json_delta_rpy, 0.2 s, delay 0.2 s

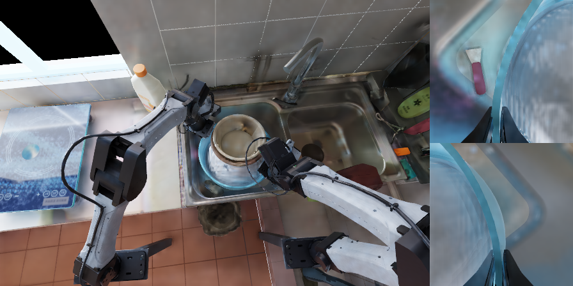R 259 -203 171, 30 -4 -95, -60 -78 -16, 9. L 422 10 149, -1 -31 -95, -60 -76 26, 8. Camera 104 -2 859, 36 -2 -93, -6 -100 0

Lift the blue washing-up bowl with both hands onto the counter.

{"right": {"position": {"x": 5.3, "y": 1.6, "z": 12.0}, "rotation": {"roll": 0.3, "pitch": -1.4, "yaw": 0.0}, "grip": 0.02}, "left": {"position": {"x": 2.9, "y": -0.5, "z": 12.1}, "rotation": {"roll": -0.6, "pitch": -0.8, "yaw": 0.1}, "grip": 0.02}}
